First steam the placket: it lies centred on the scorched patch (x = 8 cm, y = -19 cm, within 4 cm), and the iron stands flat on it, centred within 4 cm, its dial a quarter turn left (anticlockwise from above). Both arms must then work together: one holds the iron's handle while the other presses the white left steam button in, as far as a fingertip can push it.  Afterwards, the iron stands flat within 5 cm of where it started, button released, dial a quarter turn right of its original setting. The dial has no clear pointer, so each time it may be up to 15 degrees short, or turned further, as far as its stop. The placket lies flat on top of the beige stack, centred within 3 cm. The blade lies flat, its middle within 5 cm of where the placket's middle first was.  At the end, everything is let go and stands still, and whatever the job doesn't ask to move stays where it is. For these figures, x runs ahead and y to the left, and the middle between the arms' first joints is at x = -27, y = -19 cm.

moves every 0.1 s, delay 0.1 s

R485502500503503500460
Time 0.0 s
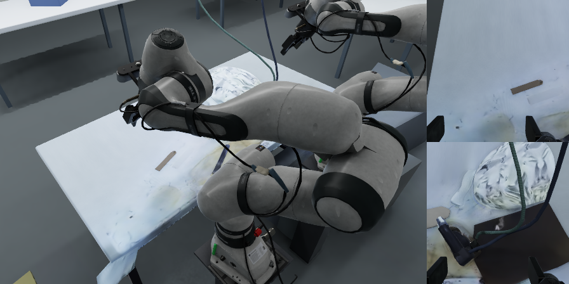C543 R581643552468589534575502567089e674594433 L449642433467587535575502566089e565593335

R470503500507507500460
R457504501510510501460
R464505501507508500460
R463508499506507501460
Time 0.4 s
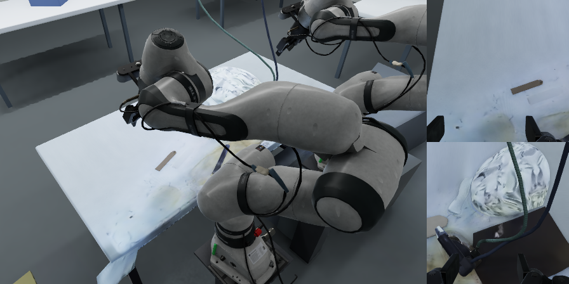C543 R574644551470586541578497562064e672593433 L449642433467587535575502566089e565593335

R461509498506507502460
R455511496507508502460
R464510496506506501460
R465514493505507501469
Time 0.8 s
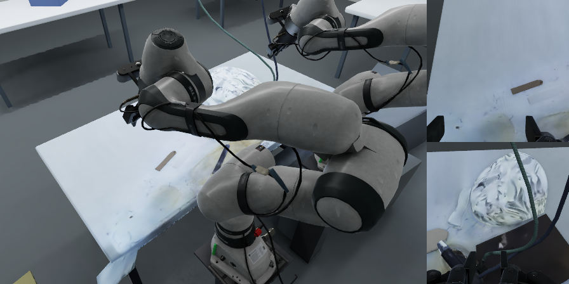C543 R563646550473583549582493556027e666588433 L449642433467587535575502566089e565593335

R466516493506507502478
R463519491507508502487
R473516495505506501500
R475520493505507501500
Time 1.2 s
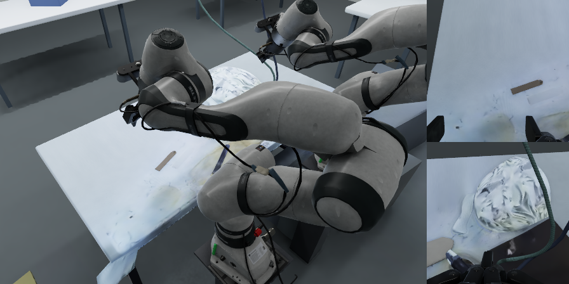C543 R553651545476580555585490551000e660585433 L449642433467587535575502566089e565593335

R475523491505507502500
R471527487506508502500
R478522491505506501500
R481524490506506501500
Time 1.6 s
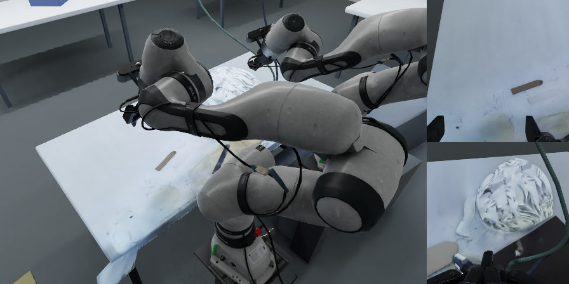C543 R545658541479577560588489545000e652583431 L449642433467587535575502566089e565593335

R483527489506506501500
R481532485507507501500
R486525489506505501500
R490527489506505501500
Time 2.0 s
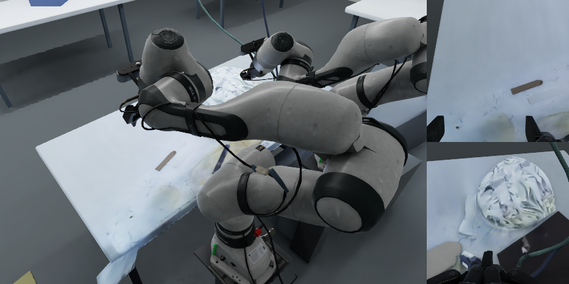C543 R540668534483573566591486539000e644584428 L449642433467587535575502566089e565593335

R492529488506506502500
R493536485507507502500
R495528490506505501500
R500529490507506501500
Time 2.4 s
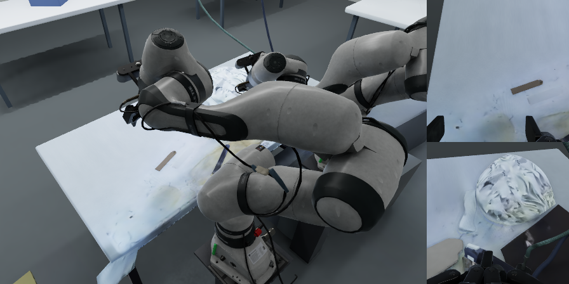C543 R538676529486570570593485533000e639586424 L449642433467587535575502566089e565593335

R504531490508507501500
R507535487509508502500
R506525492508506502500
R508525494510508502500
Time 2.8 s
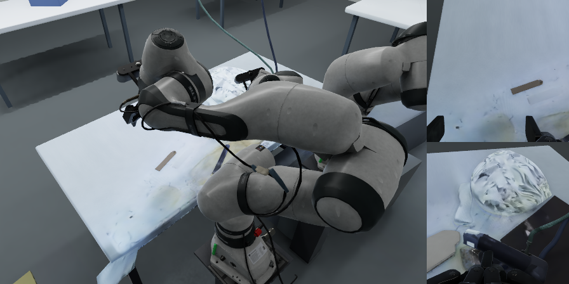C543 R539687524491566575595483527000e634590420 L449642433467587535575502566089e565593335

R510527494511510502500
R512532493512512501500e481531475
R507534495514514501500e470539472
R500533497515514501500
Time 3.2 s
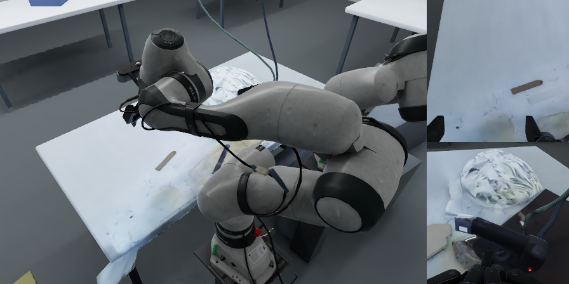C543 R543698520496559581597482518000e630596414 L449642433467587535575502566089e565593335

R495530500514514501500
R493519503511511501500
R495516506510509501500
R497514506508508501500
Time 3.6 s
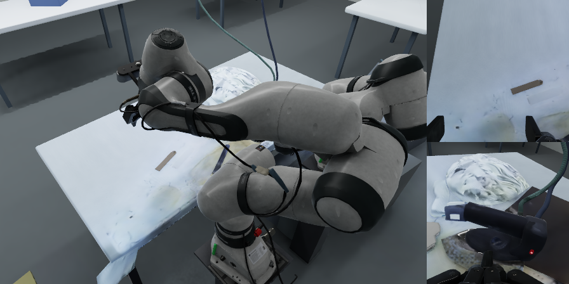C543 R544707519504550587598482505000e622605408 L449642433467587535575502566089e565593335

R500514505508508500500
R500513505507507500500
R499511504506506500500
R498510504506506500500
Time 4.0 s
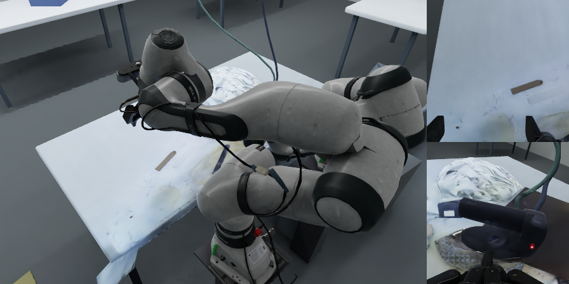C543 R545711519509545589598482499000e618611406 L449642433467587535575502566089e565593335

R499509504505506500500
R499510504505506501500
R499510504505505501500
R499507503504504500500
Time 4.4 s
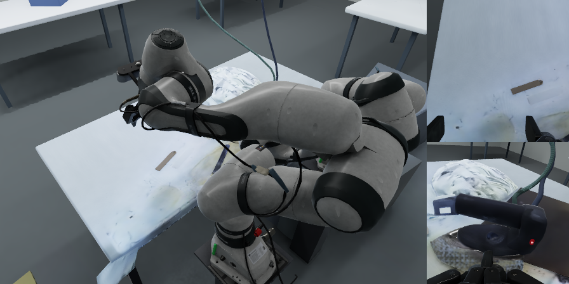C543 R545714520512542590598482495000e615615405 L449642433467587535575502566089e565593335

R498505503503503500500
R498502502502503500500
R498502502502503500500
R498502502502503500500
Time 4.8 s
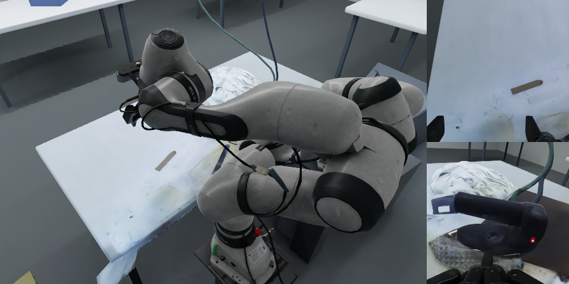C543 R545715520513540591598482494000e614617404 L449642433467587535575502566089e565593335

R498502502501503500500
R498502502
R498501502
hold
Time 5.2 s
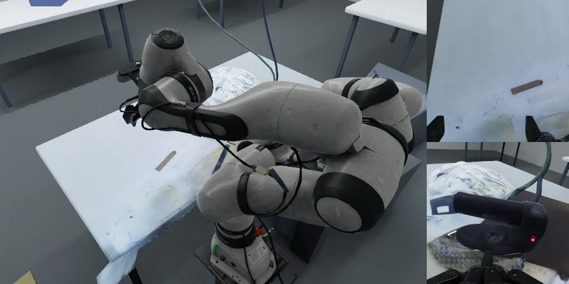C543 R545715520515540591598483491000e613618404 L449642433467587535575502566089e565593335

hold
hold
hold
hold
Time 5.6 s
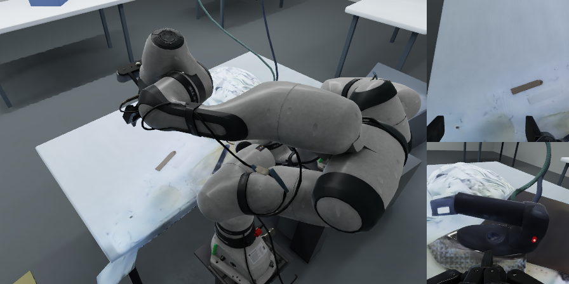C543 R544716521516539591598483491000e612619404 L449642433467587535575502566089e565593335

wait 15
R505501511
R509503522
R510505530
R507507533
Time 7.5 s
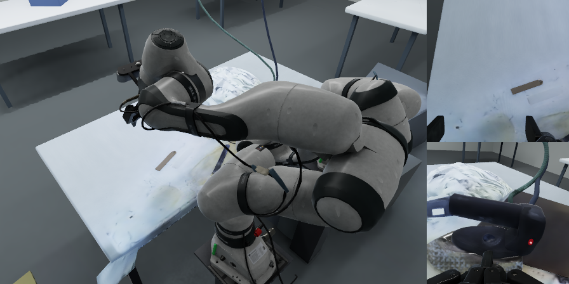C543 R547715523516539591598482490000e612619404 L449642433467587535575502566089e565593335

R504508532
R500507523
R499507520
R498507517
